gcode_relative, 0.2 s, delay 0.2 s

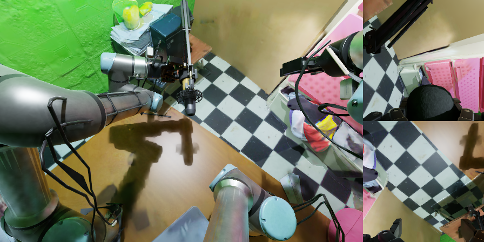R 375 -365 572, 49 -1 -87, 0 100 -1, 87. L 550 -83 390, 4 -96 -26, -12 -26 96, 64. Camera 75 8 928, 43 -8 -90, -9 -99 4

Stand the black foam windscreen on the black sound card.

T2 G91 G1 X1.5 Y-0.1 Z0.3 A0.0 B0.0 C0.0 S24.4
